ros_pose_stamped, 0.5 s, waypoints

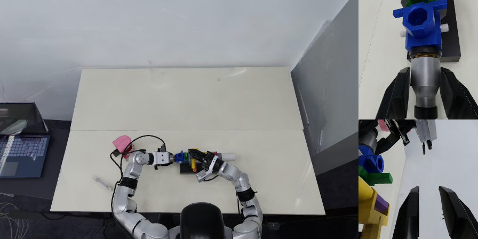R 323 14 198, 50 86 -7, 0 9 100, 22. L 334 100 82, 18 -76 -62, -97 -2 -25, 30. Camera -9 57 1138, 45 0 -89, -2 -100 -1
right_pose: {position: {x: 0.3231, y: 0.0144, z: 0.1980}, orientation: {x: 0.176, y: 0.711, z: 0.653, w: 0.193}}
right_gripper: {position: 0.0216}
left_pose: {position: {x: 0.3339, y: 0.1005, z: 0.0819}, orientation: {x: 0.606, y: -0.666, z: 0.380, w: 0.214}}
left_gripper: {position: 0.0301}

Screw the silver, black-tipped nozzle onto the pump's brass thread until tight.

right_pose: {position: {x: 0.3231, y: 0.0139, z: 0.1972}, orientation: {x: 0.176, y: 0.714, z: 0.650, w: 0.192}}
right_gripper: {position: 0.0212}
left_pose: {position: {x: 0.3355, y: 0.1002, z: 0.0828}, orientation: {x: 0.543, y: -0.681, z: 0.484, w: 0.092}}
left_gripper: {position: 0.0000}
